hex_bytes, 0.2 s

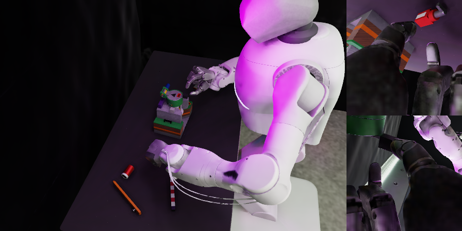R 70 802 918, -69 24 -68, 46 88 -15, 28, tips -49 -75 200, -46 -110 199, -28 -77 98, -6 -78 91, 12 -85 82. L -46 946 687, 11 89 43, -97 1 23, 26, tips -47 79 196, -45 112 195, -26 79 99, -6 81 93, 13 87 83. Camera 994, 0 72 69, 100 0 0

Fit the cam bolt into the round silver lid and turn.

800800800800800800AE180080080080080080080080080080080080080080080081B80681F8057DD817B4F800800800800800800800800800800800800800800800
